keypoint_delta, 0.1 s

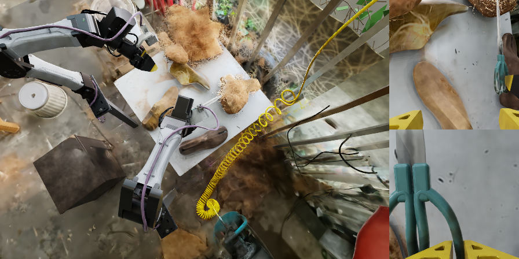R -31 821 193, 16 95 28, 50 17 -85, 7. L -163 694 389, 67 72 -18, 41 -56 -72, 54. Camera 912, 0 98 19, 100 0 0

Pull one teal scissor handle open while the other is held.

R514476500497482535491486550 L517518483510470488524481473
